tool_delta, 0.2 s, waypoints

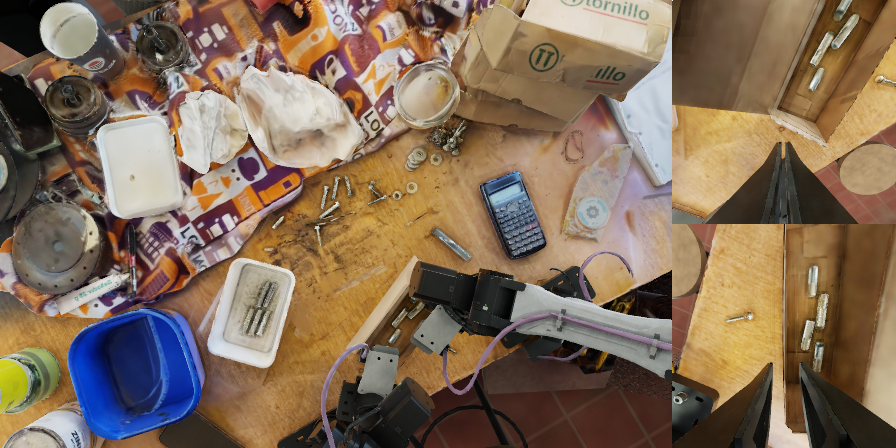R 197 894 -125, -11 96 -27, -81 7 58, 26. L 59 871 -246, 2 97 23, 98 2 -18, 3. Camera 948, 0 100 4, 100 0 0

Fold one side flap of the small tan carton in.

R500500500500500500474 L500500500500500500499
